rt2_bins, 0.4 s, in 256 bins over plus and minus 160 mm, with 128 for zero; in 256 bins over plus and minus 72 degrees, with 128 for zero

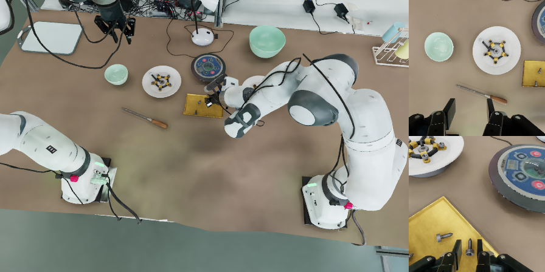R 427 13 28, 43 48 -77, 74 -67 0, 25. L 422 352 384, 0 0 -100, 2 -100 0, 46. Camera -230 -12 1044, 40 3 -92, 9 -100 1

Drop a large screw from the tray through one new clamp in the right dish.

0 128 128 126 128 128 128 183 128 128 128 128 128 128 123
